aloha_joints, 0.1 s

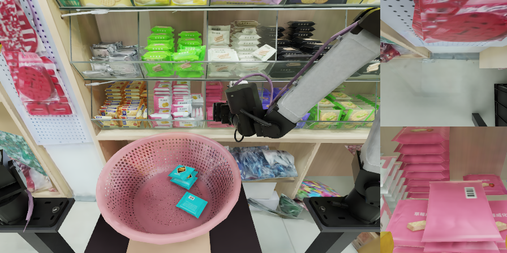R joints 58 99 36 40 54 19, 315 -144 115, 97 3 -23, 3 -100 1, 77. L joints 41 90 110 -88 17 37, 271 571 307, 47 1 -88, 1 -100 -1, 94. Camera -246 -7 415, 83 0 -56, 0 -100 -1
[0.714, 1.569, 1.924, -1.531, 0.303, 0.645, 1.00, 1.017, 1.736, 0.626, 0.703, 0.943, 0.330, 0.81]

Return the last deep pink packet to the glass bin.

[0.714, 1.569, 1.924, -1.531, 0.303, 0.645, 1.00, 1.160, 1.594, 0.569, 0.498, 1.113, 0.470, 0.82]
